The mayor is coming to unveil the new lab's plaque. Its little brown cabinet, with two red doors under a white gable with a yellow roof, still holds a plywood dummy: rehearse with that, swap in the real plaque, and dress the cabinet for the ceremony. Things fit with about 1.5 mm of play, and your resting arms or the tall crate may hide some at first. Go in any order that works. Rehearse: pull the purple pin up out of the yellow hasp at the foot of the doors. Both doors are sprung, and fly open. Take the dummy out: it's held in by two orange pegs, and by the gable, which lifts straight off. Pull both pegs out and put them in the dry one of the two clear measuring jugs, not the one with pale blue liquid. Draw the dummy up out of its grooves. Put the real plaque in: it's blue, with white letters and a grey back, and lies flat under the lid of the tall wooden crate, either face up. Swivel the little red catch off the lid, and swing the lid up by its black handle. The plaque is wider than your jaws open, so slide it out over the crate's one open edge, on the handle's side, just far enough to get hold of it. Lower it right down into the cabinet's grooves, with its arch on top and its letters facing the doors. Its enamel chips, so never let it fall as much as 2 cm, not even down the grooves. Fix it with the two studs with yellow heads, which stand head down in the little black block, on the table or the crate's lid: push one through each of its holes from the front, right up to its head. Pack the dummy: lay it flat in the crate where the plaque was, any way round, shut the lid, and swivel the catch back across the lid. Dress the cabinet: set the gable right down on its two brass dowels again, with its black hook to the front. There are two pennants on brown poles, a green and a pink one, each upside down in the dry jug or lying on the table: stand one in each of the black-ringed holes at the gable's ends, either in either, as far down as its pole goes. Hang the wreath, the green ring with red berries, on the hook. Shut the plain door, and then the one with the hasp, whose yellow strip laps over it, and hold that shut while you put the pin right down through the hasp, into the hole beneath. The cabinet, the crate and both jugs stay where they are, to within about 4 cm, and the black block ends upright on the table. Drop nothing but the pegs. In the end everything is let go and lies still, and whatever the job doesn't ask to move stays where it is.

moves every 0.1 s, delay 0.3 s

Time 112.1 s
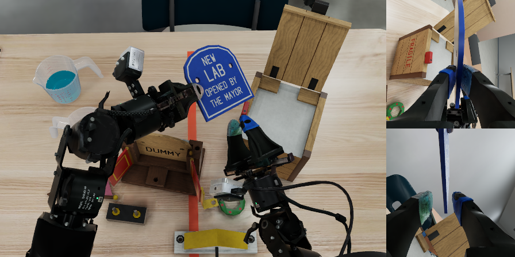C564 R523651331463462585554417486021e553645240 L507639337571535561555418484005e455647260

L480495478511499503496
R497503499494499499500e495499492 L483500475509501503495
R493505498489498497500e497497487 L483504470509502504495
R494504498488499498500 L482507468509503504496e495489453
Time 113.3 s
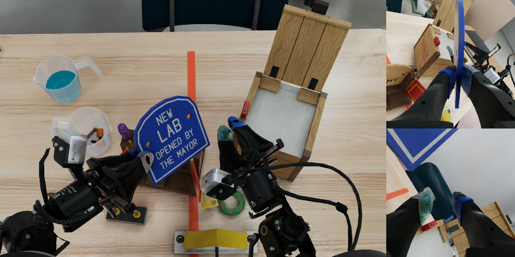C564 R518654331458495590547413517021e553643232 L489640307574517565561441447005e446635220

R494500500489498497500 L489526473503507503495e438452511
R494501501489498497500 L494531468502512504495
R493500501488498498500 L493533471502512503496
R493499501489499498500 L492529476502511503496e476487526
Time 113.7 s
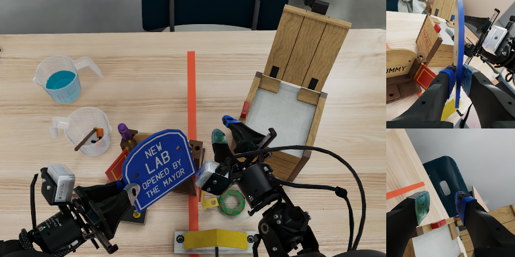C564 R516656330455513589541415534028e555643233 L484648297578514561559451436005e438625216

R492499502488499497500 L493530479503511503495
R489500502485498497500 L492531482504511503496
R492498502490499498500e504503517 L494523490502507502496e492504520
R492498502490499498500e505503520 L497509498
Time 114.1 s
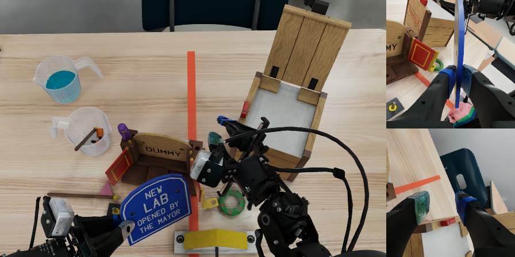C564 R514658330455532583536421550028e555644235 L482660286586516548550458424005e424615224

R492504501485498495500
R488502502484497496500
R486501502483497497500e517498545 Le492494513
R490506503483497494500 Le491492516
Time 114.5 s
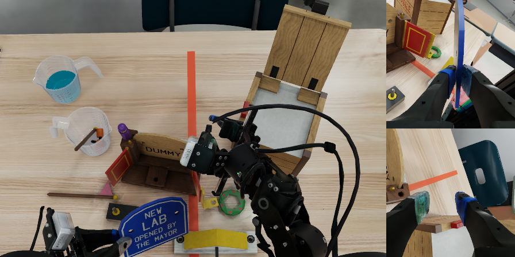C564 R511659330456550574531431565028e554646243 L480668282590517541544461419005e421616230

R490509503482498494500
R488510503482498494500
R486509503482498495500
R485511502481498495500 Le493494514
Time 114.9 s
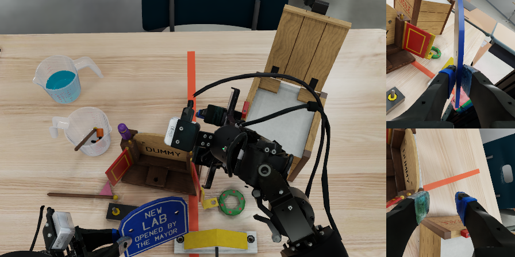C564 R505660330456569558526449582028e555646259 L480668283590517541544461419005e419615233

R484513502481498495500e490486535 Le493493516
R482515502482498495500e492484534
R487516503484500495500
R489512501488500497500
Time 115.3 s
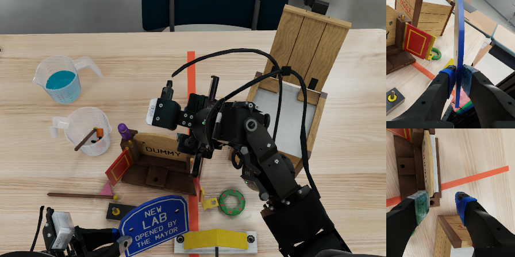C564 R499663330459584536520470593028e549643272 L480667283590516541544461419005e418614235

R492510501491500497500
R493509501492500497500e502487517 Le496496511
R493508500494500498500e506486517 Le496496511
R499508502496500497500
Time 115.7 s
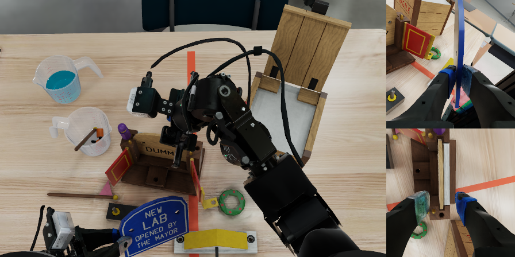C564 R493668331463591518518488598028e544638282 L480667283590516541544461419005e417613237

R501508502495501498500
R497507501495501499500
R493505500495500499500e501488513
R494504500496499499500e504486514
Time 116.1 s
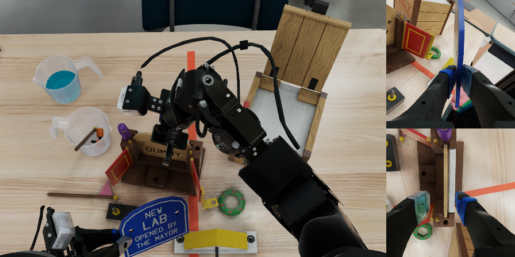C564 R490671331466593511517495598028e544634288 L480667283590517541544461419005e416612239

R503503503
R507504503 Le498498506
R504502501 Le498498506
R503501501
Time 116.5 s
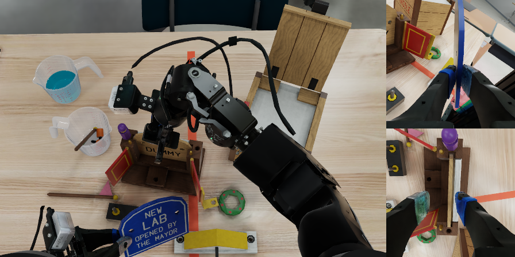C564 R486672330465594505514500599028e543630291 L480667283590517541544461419005e416612239

R503501501
R503501501
R502501501
hold
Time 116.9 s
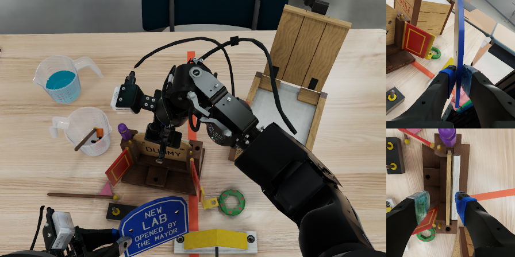C564 R487672330466594505515500599028e543630291 L480667283590517541544461419005e416612240

hold
hold
hold
R502509502500501500500
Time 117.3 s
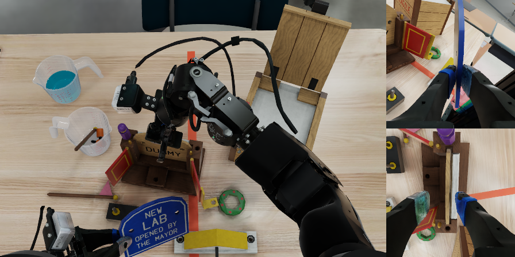C564 R487673331467594505515500599028e543630291 L480667283590517541544461419005e416612241

R503516503499502500500
R504513502
R503513499e507495504
R501513498e509494505
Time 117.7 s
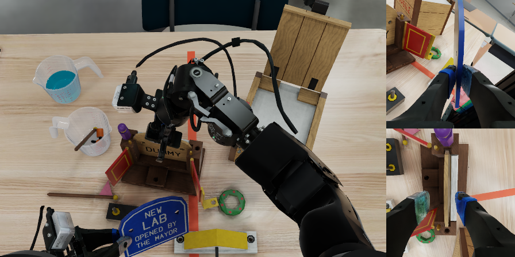C564 R487674332466594505517501599028e544630292 L480667283590517541544461419005e416612241

R505513500
R502507500
R500503500
Re503497503
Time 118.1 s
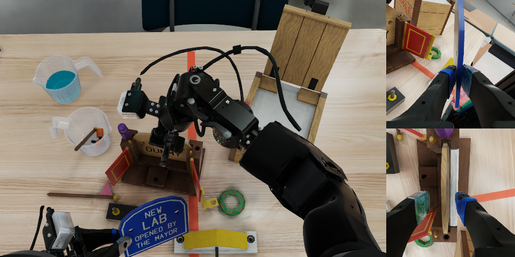C564 R488680331467594504517502598028e545629293 L480667283590517541544461419005e416612241

R500501499501500500472e503497502
R500500500501500500472
R499500500500500500487
R498499500
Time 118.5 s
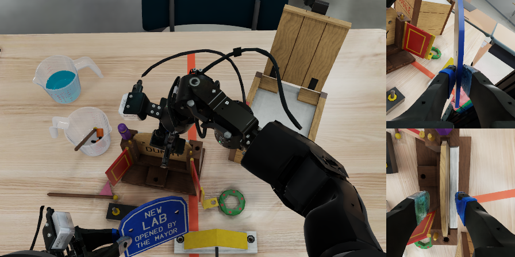C564 R489681331467594504518502598021e546628293 L480667283590517541544461419005e416612241

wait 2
R499492499
R500484499
R499487499
R499495500e503495504
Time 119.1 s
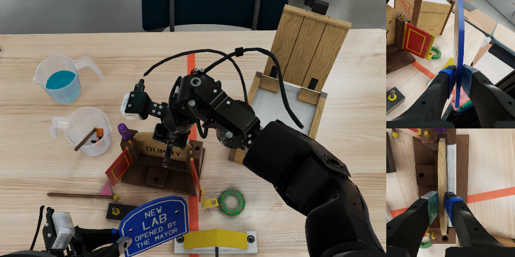C564 R489681332467594505518501598005e546628293 L480667283590517541544461419005e416612241

Re503496503
hold
hold
hold
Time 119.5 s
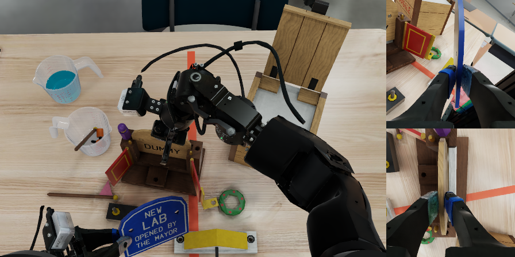C564 R489678331467594505518501598005e547627294 L480667283590517541544461419005e416612241

R500485500
R500470499
R498461499
R498461500e508478513
R501461501504499501496e514476512
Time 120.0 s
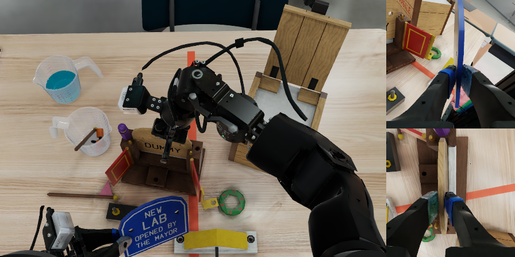C564 R489674331468594505518501598005e548625295 L480667283590517541544461419005e416612241

R506462502507499501496
R514470501512500499496
R520475503517502499496
R521480501520502498496e531487495
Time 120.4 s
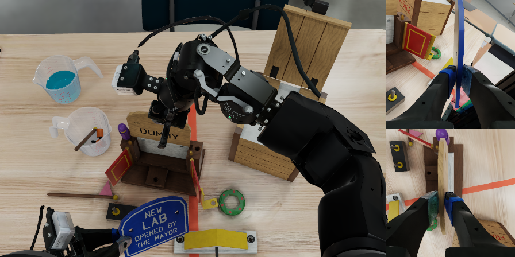C564 R490658332466594507518499598005e552618299 L480667283590517541544461419005e416612241

R520483499520502497496e529485495
R519487498519500495496
R518489497519501496496
R519491496518502496496
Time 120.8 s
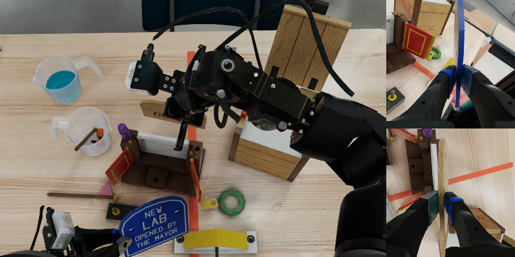C564 R497649333468590529521477595005e562615298 L480667283590517541544461419005e416612241

R519494495517501495496
R519496495517501494496
R520498494517502494496
R520500493517503493496
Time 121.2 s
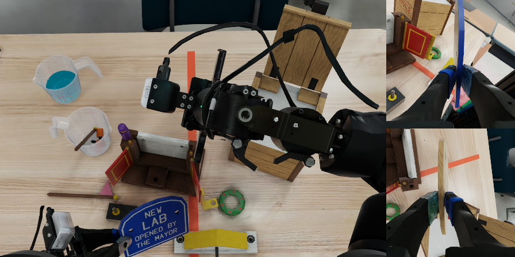C564 R505645333474580554522451584005e571613294 L480667283590516541544461419005e416612241

R520501493517503493496e509519480
R519503493516502493496e509523476
R520505493515502493496
R521506494516502492496
